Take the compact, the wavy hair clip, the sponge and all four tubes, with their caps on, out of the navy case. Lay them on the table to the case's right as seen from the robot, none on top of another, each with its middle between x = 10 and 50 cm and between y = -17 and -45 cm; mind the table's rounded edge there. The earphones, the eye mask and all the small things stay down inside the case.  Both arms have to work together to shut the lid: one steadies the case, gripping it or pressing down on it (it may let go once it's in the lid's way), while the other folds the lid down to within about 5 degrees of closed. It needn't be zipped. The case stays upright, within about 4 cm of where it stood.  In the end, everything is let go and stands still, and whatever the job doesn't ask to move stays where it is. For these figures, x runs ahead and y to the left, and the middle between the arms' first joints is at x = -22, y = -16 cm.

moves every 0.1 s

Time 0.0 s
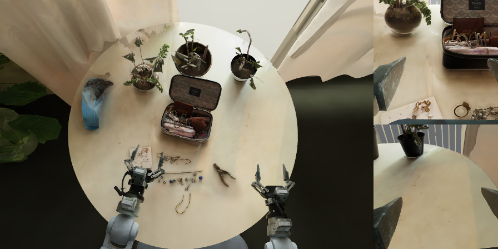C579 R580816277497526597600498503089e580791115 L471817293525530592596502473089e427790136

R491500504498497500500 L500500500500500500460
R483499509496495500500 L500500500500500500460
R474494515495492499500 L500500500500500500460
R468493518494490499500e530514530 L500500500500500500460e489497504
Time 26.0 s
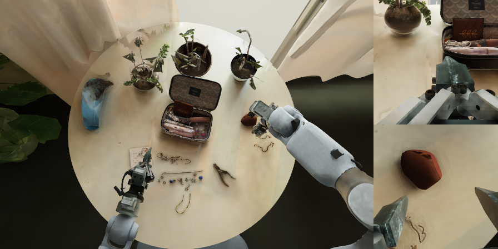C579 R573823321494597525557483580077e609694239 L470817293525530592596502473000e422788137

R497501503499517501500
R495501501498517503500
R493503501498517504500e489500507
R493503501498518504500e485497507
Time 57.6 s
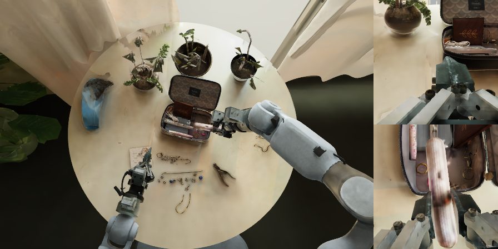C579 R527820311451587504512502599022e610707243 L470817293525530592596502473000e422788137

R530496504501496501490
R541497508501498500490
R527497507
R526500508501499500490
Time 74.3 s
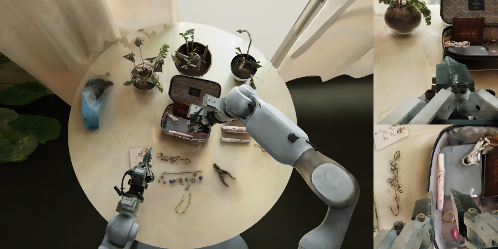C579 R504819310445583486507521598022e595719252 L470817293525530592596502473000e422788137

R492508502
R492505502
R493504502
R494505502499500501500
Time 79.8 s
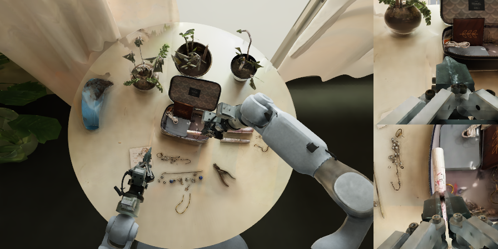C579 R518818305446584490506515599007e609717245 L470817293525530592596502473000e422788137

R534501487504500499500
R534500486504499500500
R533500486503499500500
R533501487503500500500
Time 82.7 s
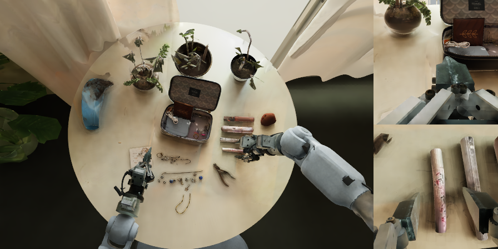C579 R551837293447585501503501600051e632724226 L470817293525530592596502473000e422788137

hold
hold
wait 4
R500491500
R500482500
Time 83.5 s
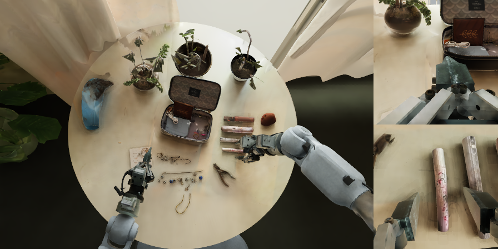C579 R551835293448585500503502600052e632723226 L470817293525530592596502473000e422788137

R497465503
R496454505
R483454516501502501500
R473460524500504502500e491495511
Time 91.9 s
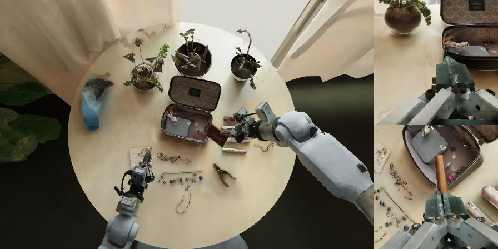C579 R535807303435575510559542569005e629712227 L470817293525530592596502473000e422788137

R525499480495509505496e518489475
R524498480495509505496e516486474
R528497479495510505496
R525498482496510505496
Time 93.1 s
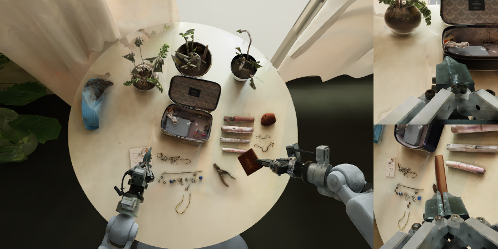C579 R567808279424559528565569531005e649716186 L470817293525530592596502473000e422788137

R522500483498510507496e506511460
R518509486499508506496
R517517486500508507496
R519524484499508506496
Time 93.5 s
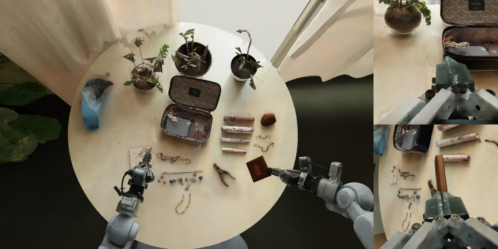C579 R574813272423552537562575523005e651720174 L470817293525530592596502473000e422788137

R512525490499505504496
R505522497
R501520498
R500516498
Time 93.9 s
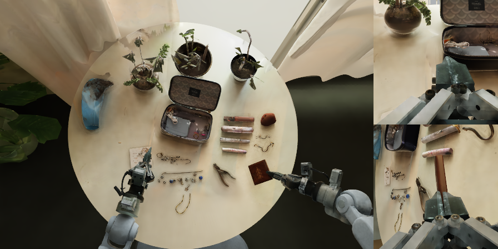C579 R577822270423550539560577521005e651721177 L470817293525530592596502473000e422788137

R500513498
R500509499
R500507500
R499506501
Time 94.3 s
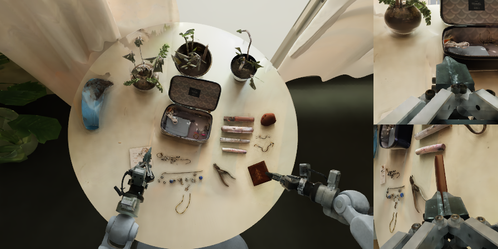C579 R577826270423550539561577521005e651721180 L470817293525530592596502473000e422788137

R499507501
R499506501
R500506500
R500503500
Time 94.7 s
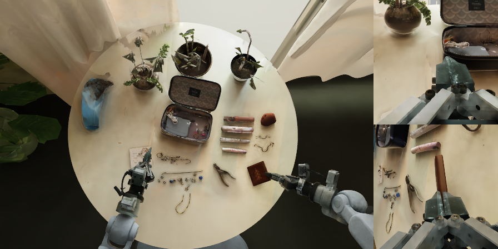C579 R577829270423550539560577521005e650721183 L470817293525530592596502473000e422788137

hold
hold
R499499501
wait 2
R500499501500501500540
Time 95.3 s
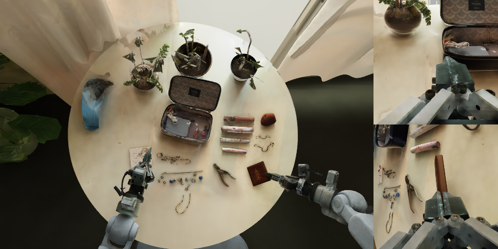C579 R577829270423550539560577520007e650721183 L470817293525530592596502473000e422788137

R500499501500501500540
R499499500500500500540
R500499501500500500540
R500499501500500500540
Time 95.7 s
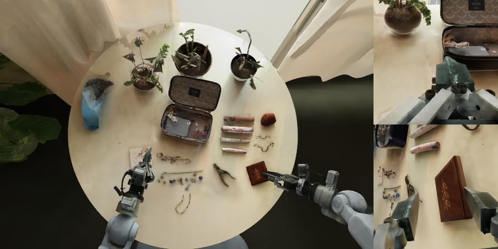C579 R577829270423550539560577520060e650721183 L470817293525530592596502473000e422788137

R500499500500500500530
R500499500500500500516
R500500500500500500505
hold
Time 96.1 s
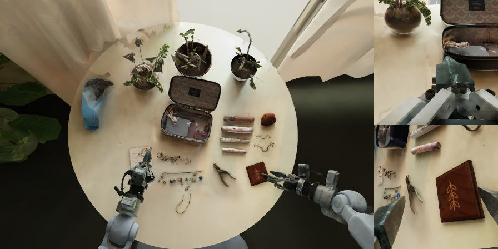C579 R577829270423550539560577520083e650721183 L470817293525530592596502473000e422788137

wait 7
R507496502
R514492504
R507479506
R496468505
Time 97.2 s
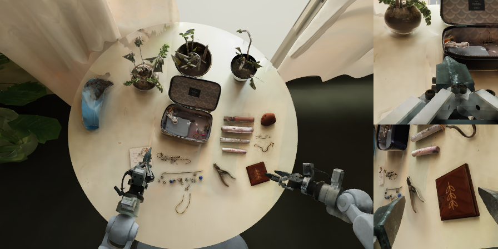C579 R580824271423551539561577519083e651720180 L470817293525530592596502473000e422788137

R489466504503500501500
R485476516505500500500
R481486525505500499500
R477488528506499499500
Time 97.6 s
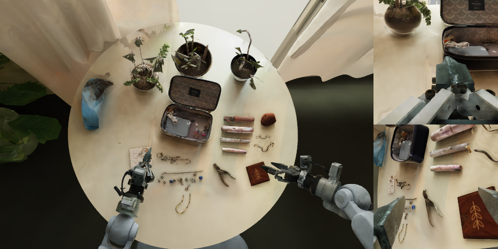C579 R574815279424549543562575523083e650719180 L470817293525530592596502473000e422788138

R478495527505499499500 L502501502
R480500528505499499500 L505501504499501500500
R481502530505499499500e494504531 L506502505498501501500
R482504530505499499500e493507529 L508501507497502501500
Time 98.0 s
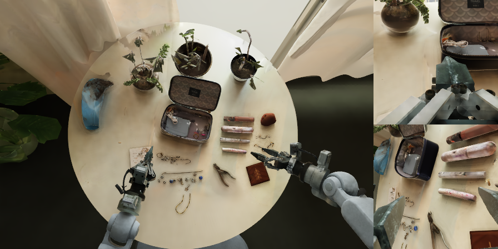C579 R566814291424546546562572530083e648719192 L472819295526533591596502472000e422790140

R482503531506500499500 L511500509497503501500
R482503530505500498500 L513498511498503500500
R481503530505499499500 L515500513497504501500
R481502531505499499500 L516502514495504501500
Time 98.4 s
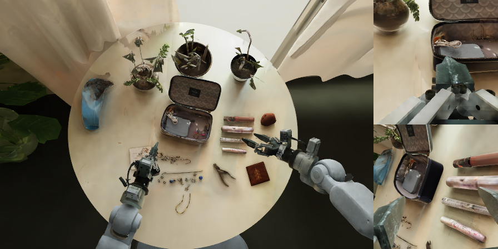C579 R559815304425543550563569536083e644720205 L477819299530538588595502467000e421795148

R482503531505500499500 L517500516495504501500
R481502531506500499500e489512524 L517501516496504501500e494512532
R481504531506500498500e488514523 L517502516497504502500e492509533
R481503531505500499500 L516504515496504502500
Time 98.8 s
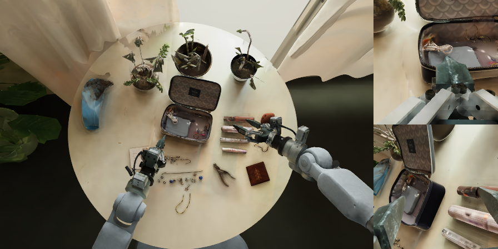C579 R552815315426541553565565541083e640724214 L483820304533544584593501463000e420799159

R481502531505499499500 L514506512497503501500
R483502531505500499500 L510507509
R485502527505500499500 L508509505498502501500e492500514
R489502519504500499500 L506507504e489498514
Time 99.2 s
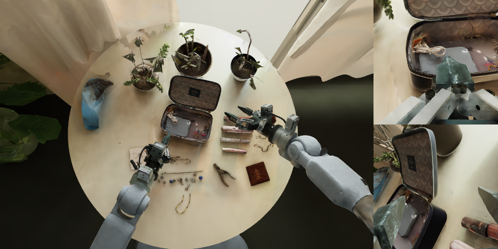C579 R545815328426538556565560545083e633727224 L488823308535547581591501460000e419801167

R491502515e493510509 L502504504
R492502514502500499500e494510507 L503504501
R493501512 L502503501
R494501509502500500500 L501502501e489495507
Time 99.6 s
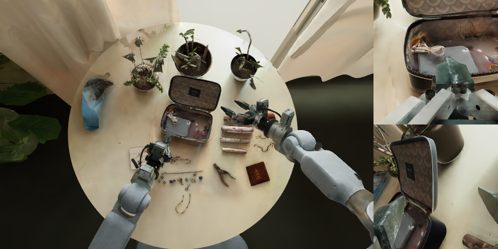C579 R542815334427536557566558548083e631730227 L489824309535547581591501459000e417801169

R496501508 L501502501e486494508
R496502506 L501502501
R496501506501500500500 L502502500
R495501506502499500500 L501502501
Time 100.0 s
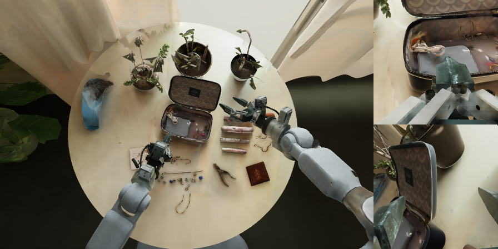C579 R541816337427535558566557549083e629731229 L489825309535547581591501459000e414800171

R495501506 L501502501e490495507
R498501504 Le489495507
hold
hold
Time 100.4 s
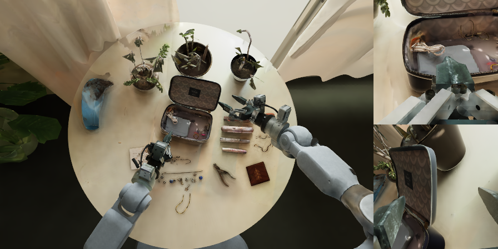C579 R540816338426535558566557550083e628732230 L489825309535547581591501459000e412799172

hold
hold
R499500499500500500460 L500503500
R499500499500500500460 L500506500
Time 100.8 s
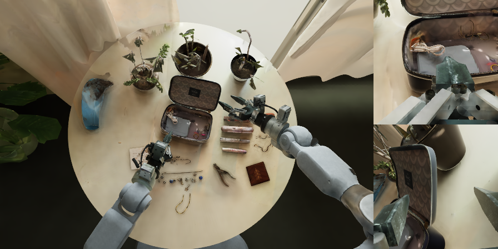C579 R540816338426535558566557550065e628732230 L489826309535547581591501459000e412798173

R499500500500500500462 L500508500
R500500500500500500481 L500508499e491495505
R500500500500500500492 L500508499e489494506
L500508500
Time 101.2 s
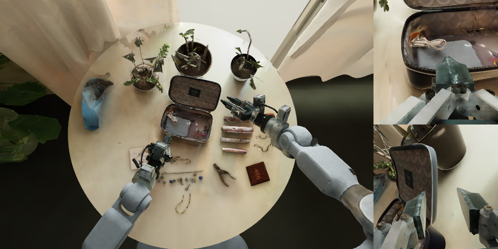C579 R540816338426535558566557550038e628732230 L489829309535547581591501459000e409797174

L501508500
L500507500
L500507499
L500510499e493496505
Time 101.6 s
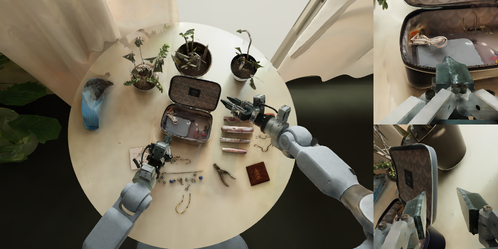C579 R540816338426535558566557550037e628732230 L489830310536546581591501459000e409797174

L500509498e493496505
L500500500500500500500
hold
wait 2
R492502504 L500503500
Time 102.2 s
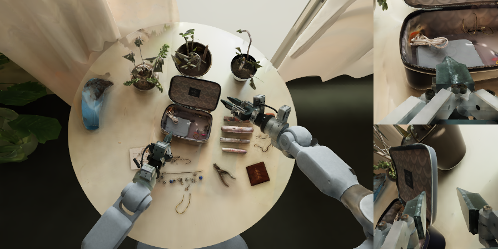C579 R539816338426535558566557549037e627732231 L489830310536546582591501459000e408796175

R484503509 L500505500
R475503512 L500504500
R472504513500500499500 L500504499
R477499503504498495500 L500504499e494496504
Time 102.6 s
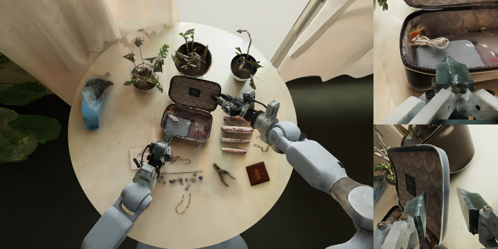C579 R530817342427536558567555550037e622734235 L489830310536545582592501460000e407796175

R482492494509496492500e500496501 L500504499e493495505
R490489488512494490500e506493496 L500504498
R494487486513493490500 L500504498
R496489485513493490500 L500504498
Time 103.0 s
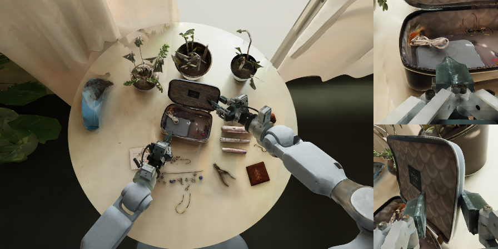C579 R527814338428537559569534564037e623731235 L489830310536545582591501460000e406795177

R496492484513494489500 L500503498
R497494483513494489500 L500503498
R497495482513493489500 L500503498e493495505
R498498483513494488500 L500503498e492495505
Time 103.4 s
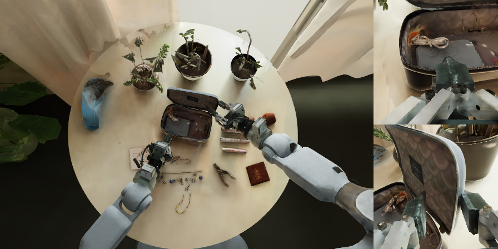C579 R526812333428537559567512573037e625726234 L489830310536545582592501460000e405795177

R498499482513495488500e506494494 L500503499
R498500482513495488500e506496494 L500503499
R499500482513496489500 L500503498
R499502483513496488500 L500503498
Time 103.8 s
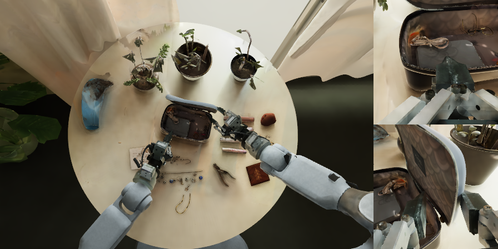C579 R525812325432537563561480577037e626723232 L489830310536545582591501460000e405794178

R500503484512495487500 L500503498
R500504486512495487500 L500503498
R499504488512495487500 L500503498e493495505
R499505487512495487500 L500503498e493495505
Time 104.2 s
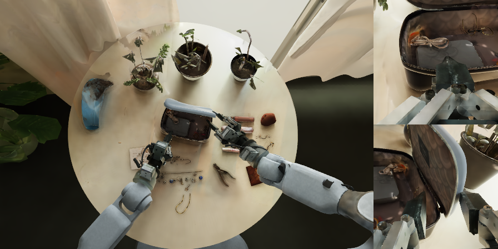C579 R525813321435538566549455574037e625721233 L489830310536545582592501460000e404794179

R499504488512495487500e500501500 L500503498
R499506489512495488500e500504500 L500503498
R499506490512495489500 L500503498
R500511489512496487500 L500503498
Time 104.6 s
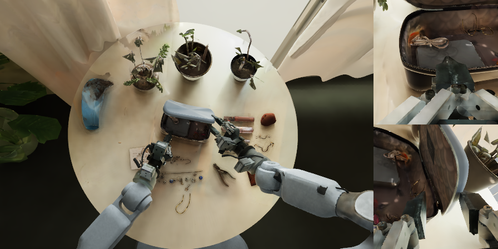C579 R525814317437537568536435568037e625721234 L489830310536545582591501460000e403793179

R498510489511496488500 L500503498
R497508491506497493500 L500503498
R499507494505498494500 L500503498e494496504
R499507495507497492500 L500503498e494495505
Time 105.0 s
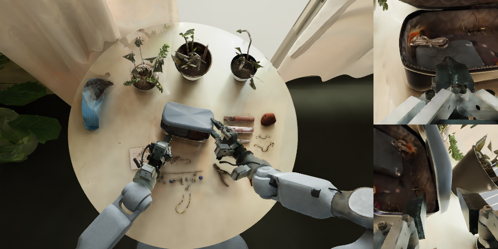C579 R525816315439536571522422558037e622722236 L489830310536545582592501460000e403793180

R498509493507497491500 L500503498
R499507494504498494500e499505501 L500503498
R498506494504498495500e500506500 L500503498
R500505497506498495500 L500503498
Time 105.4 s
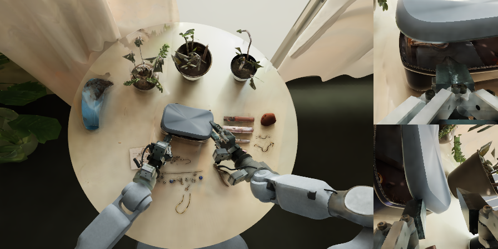C579 R524818313440535572512415552037e621723237 L489830310536545582591501460000e402792180

R499504497503499497500 L500503498
R501503498 L500503498
L500503498
L500503498
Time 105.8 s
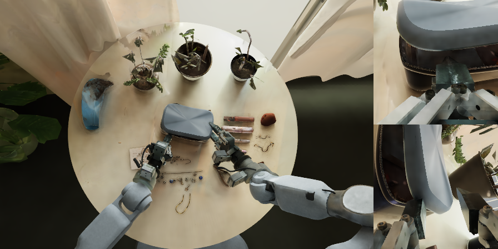C579 R524819312441535572511414551037e620724238 L489830310536545582591501460000e402792180

L500503498
L500503498
L500503498
L500503498
L500503498
L499497497499500501529
L498491495499500501529
R504500496 L495484483500501500524
R507500491 L491480474501501499509
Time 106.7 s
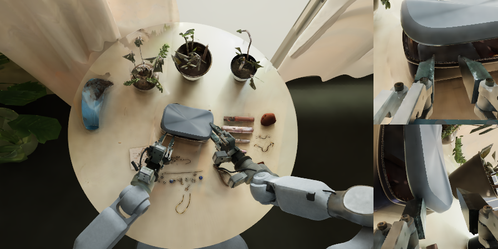C579 R525819311441535572511414551037e621724237 L487828306535547581591502459028e399789177

R511501486 L489478473
R512501484 L490477474
R514496482 L493482481
R514492482 L497487489
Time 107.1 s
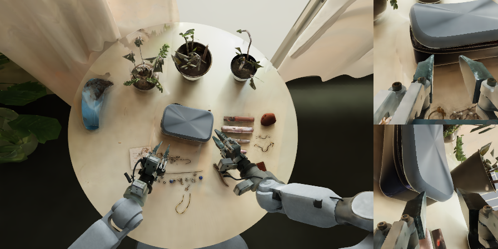C579 R530818304441535572511414551037e625722233 L483822296536547581591502459029e393781170

R510492487 L498491495
R508493491 L500492499
R507492492 L500493501
R506492492e511496487 L500494502
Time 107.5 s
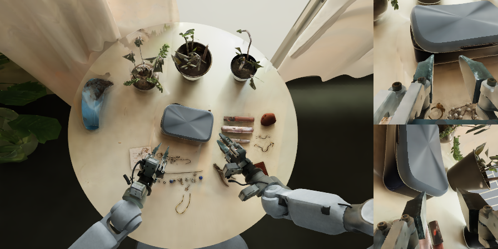C579 R533815300441535572511414551037e629719229 L483821295536547581591502459029e392780169

R504494493e510498489 L500495502
R504494495 L501495501
R502496498 L501495501
R503497497 L501496501e497497504
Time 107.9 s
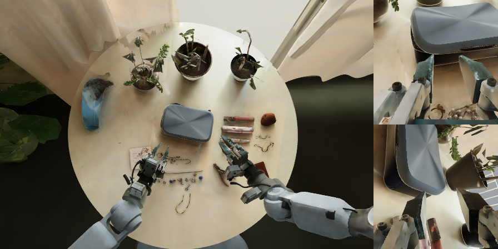C579 R534813299441535572511414550037e631718226 L483821295536546581591502459029e391780169

R503497495 L500498501e497497504
R503496495
R502497497
R501499499
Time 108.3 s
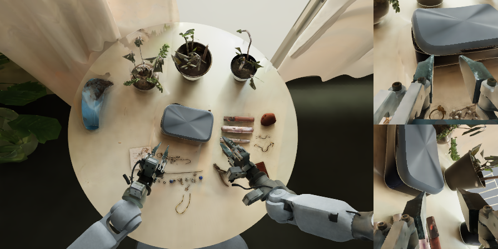C579 R535812298441535572511414551037e633717224 L483820296536546581591502459029e391779170

hold
hold
hold
hold
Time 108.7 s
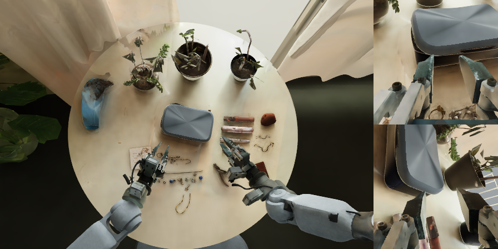C579 R535812297441535572511414551037e633717224 L483820296536546581591502459029e391779170

hold
hold
hold
hold
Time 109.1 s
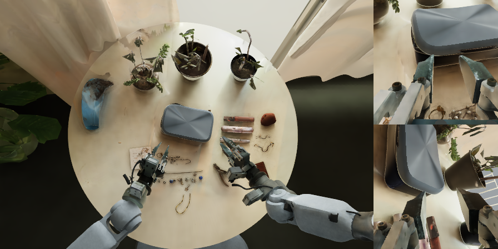C579 R535812297441535572511414551037e633717224 L483820296536546581591502459029e391779170

hold
hold
hold
hold
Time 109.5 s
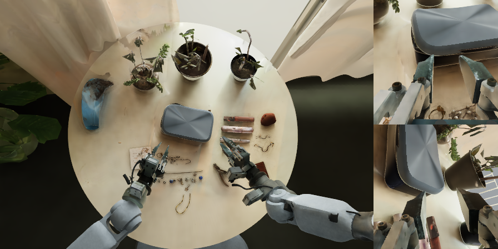C579 R535812297441535572511414551037e633717224 L483820296536546581591502459029e391779170

done
